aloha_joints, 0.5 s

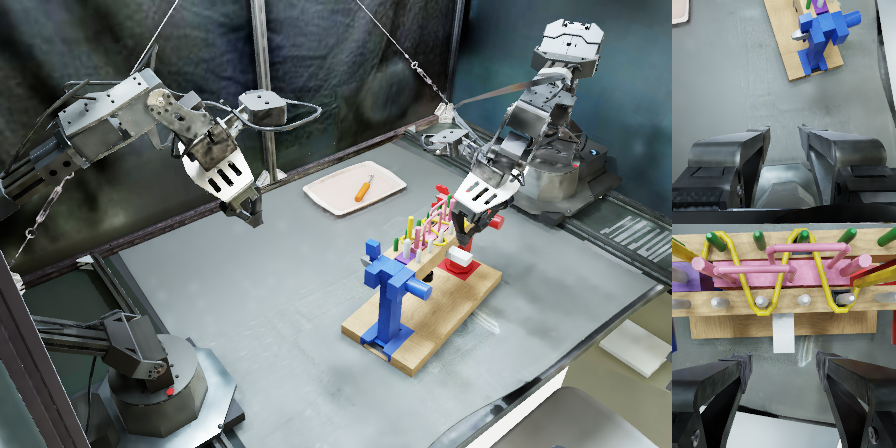R joints 24 25 -30 -15 97 104, -146 -19 205, 25 4 -97, 17 -99 1, 44. L joints -6 -50 28 0 85 -1, -13 295 304, -4 -46 -89, -100 10 -1, 23. Camera -573 586 755, 63 -49 -60, -62 -79 0
[-0.103, -0.878, 0.482, 0.006, 1.487, -0.017, 0.36, 0.412, 0.435, -0.516, -0.255, 1.699, 1.808, 0.70]

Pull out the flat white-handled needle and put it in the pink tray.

[-0.103, -0.878, 0.482, 0.006, 1.487, -0.017, 0.37, 0.413, 0.429, -0.450, -0.264, 1.637, 1.827, 0.70]
